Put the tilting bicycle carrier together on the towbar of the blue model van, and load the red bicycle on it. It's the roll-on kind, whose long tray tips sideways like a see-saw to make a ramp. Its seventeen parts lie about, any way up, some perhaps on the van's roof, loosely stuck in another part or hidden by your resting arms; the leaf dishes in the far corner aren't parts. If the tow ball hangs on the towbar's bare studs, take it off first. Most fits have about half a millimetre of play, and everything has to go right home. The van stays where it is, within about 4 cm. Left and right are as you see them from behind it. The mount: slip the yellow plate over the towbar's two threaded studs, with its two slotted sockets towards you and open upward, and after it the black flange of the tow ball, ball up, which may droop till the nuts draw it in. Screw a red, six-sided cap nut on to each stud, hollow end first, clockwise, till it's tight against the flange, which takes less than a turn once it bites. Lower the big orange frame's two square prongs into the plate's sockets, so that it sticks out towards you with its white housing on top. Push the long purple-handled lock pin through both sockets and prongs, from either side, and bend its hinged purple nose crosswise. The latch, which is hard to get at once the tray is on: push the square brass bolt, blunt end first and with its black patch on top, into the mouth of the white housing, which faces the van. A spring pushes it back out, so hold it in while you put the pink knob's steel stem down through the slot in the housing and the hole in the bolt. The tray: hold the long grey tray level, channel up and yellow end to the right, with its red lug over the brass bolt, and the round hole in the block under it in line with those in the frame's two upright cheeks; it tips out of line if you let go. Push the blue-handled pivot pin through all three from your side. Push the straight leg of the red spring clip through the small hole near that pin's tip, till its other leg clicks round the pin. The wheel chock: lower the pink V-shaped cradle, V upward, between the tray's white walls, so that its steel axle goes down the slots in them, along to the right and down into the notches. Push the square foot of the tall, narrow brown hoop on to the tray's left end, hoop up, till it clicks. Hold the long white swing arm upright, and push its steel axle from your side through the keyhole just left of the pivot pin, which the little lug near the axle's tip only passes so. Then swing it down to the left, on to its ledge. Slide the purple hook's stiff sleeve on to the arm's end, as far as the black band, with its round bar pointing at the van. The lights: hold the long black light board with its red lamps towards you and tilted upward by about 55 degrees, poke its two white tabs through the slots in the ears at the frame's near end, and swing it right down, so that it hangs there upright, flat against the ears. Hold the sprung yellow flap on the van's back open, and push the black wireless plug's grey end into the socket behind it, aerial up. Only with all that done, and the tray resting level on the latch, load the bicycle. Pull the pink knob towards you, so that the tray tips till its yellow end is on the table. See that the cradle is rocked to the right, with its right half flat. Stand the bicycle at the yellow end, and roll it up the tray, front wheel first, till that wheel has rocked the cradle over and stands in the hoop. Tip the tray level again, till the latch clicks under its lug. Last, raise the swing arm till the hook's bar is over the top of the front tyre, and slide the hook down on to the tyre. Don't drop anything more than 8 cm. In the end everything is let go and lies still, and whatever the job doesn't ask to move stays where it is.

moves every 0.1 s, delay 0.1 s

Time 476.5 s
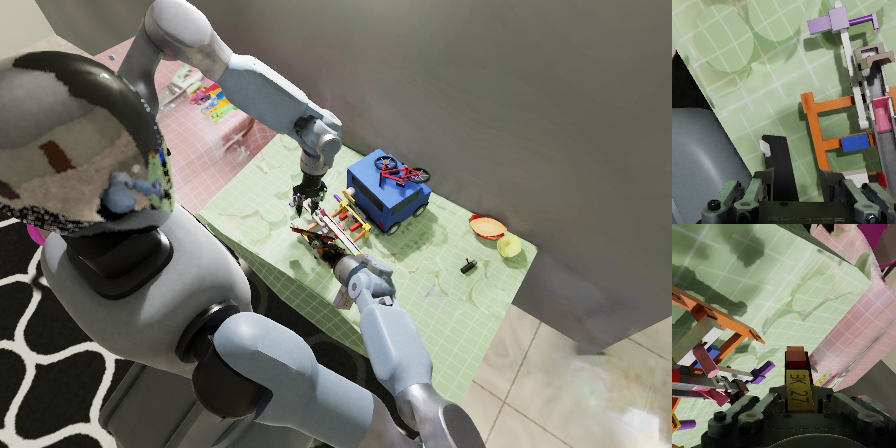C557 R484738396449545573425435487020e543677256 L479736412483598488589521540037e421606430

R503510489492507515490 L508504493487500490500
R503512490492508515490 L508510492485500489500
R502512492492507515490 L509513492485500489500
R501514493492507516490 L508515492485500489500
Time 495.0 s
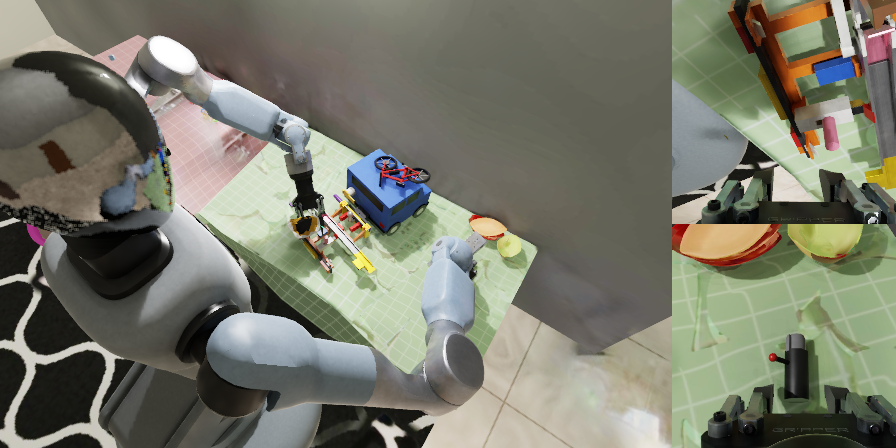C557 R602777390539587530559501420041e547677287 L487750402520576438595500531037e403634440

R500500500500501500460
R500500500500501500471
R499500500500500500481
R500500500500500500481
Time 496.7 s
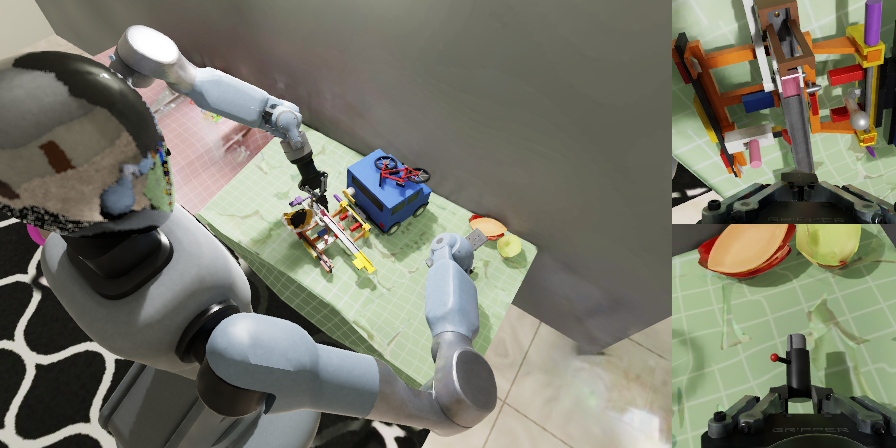C557 R595765389536586536558509419019e550672277 L497743421541580456586482548000e395629440

R471486503505499504490 L519501527506492494500
R468483502506499504490 L521502530506491494500
R479490502503499503490 L512502518504495497500
R477492504503499503490 L513505517504495497500
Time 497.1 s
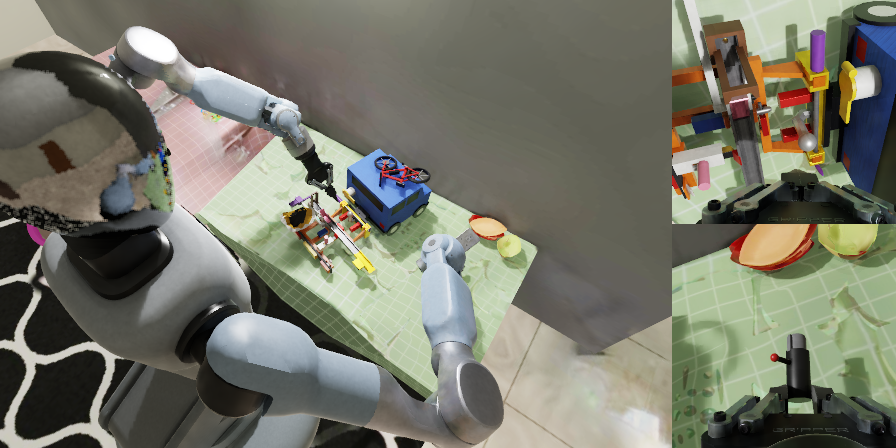C557 R585760390531586541558517420019e550670272 L504743431551580467579473555000e395630441

R472489504505500503490 L520508524506492495500
R465487505506499504490 L522510526507491494500
R463488506506499505490 L518513518506493495500
R464488506506499505490 L515516512505494496500
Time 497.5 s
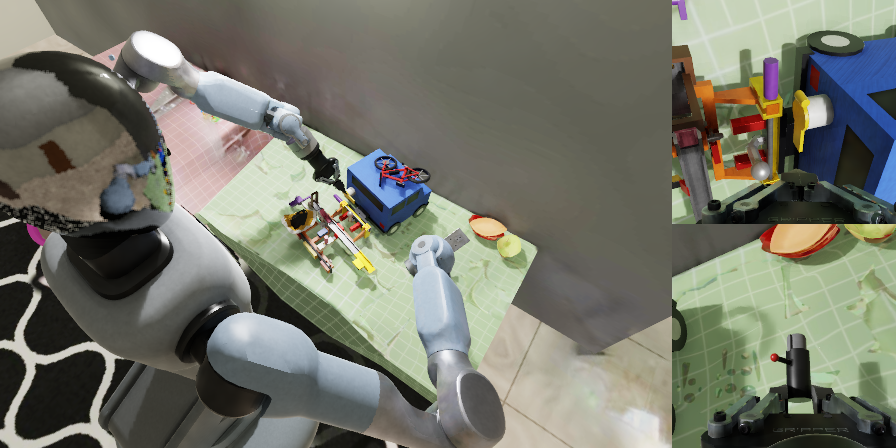C557 R573755392527584548557526422019e549669268 L512747441560578481569461561000e397633441

R465489506506499504490 L514517509504495496500
R465490507506500504490 L508510504502497498500
R462491507506499505490 L502504501
R464491507505499505490
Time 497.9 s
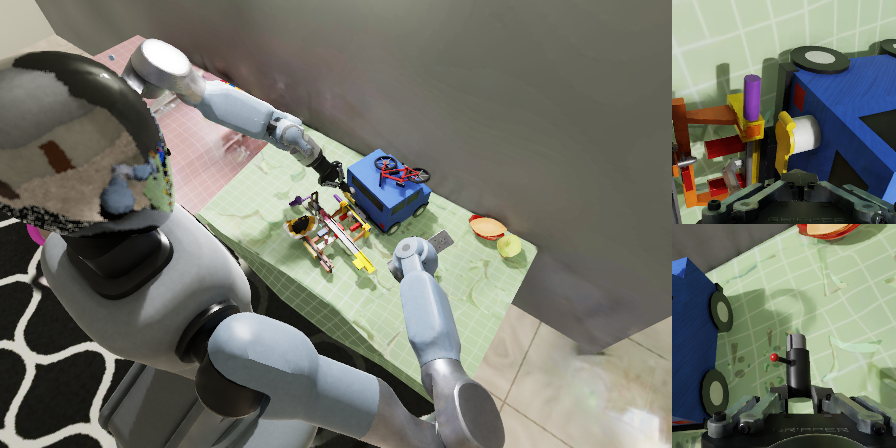C557 R559751394521581555555537425019e548670265 L515751443563576487565457563000e399636441

R465491507505500505490
R464491509506500505490e494511496
R464493508506499504490e493512496
R464494509506499504490
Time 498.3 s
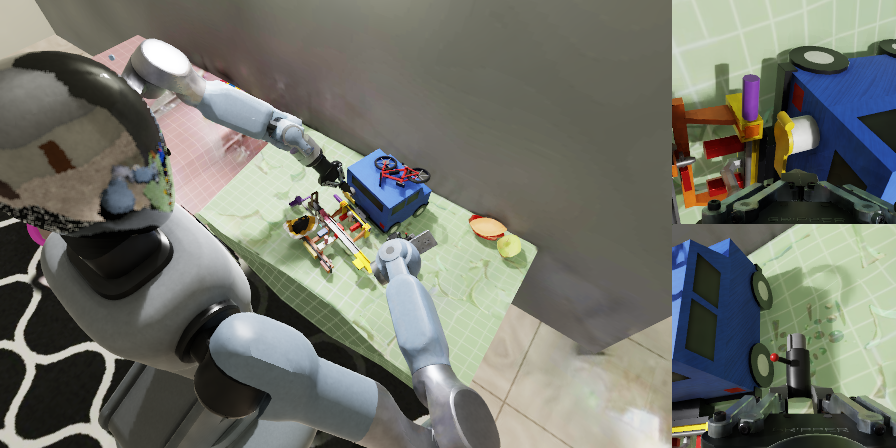C557 R546748397517577561552546428019e547673263 L515751443563576487565457563000e399636441

R463493511506499505490
R464493511506499505490
R465495511506499505490
R464496512506499504490
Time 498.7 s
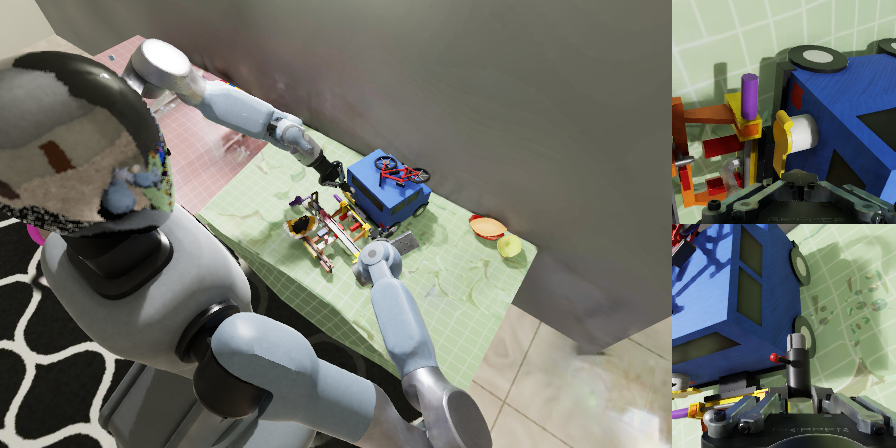C557 R532745402511572568549556433019e544677264 L515751443563576487565457562000e399636441

R464496512505499504490
R464499513505499505490e490520506
R466500515506500505490e488522507
R470501513505500505490
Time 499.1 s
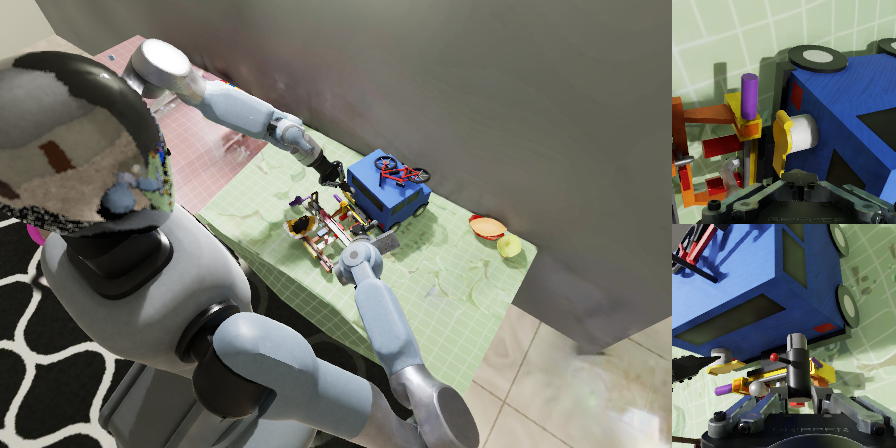C557 R518744408507567574545564438019e542683266 L516751443563576487565457562000e399636441

R480500508503499503490
R487504509503500502490
R489506511503500502490
R490508510502500502490
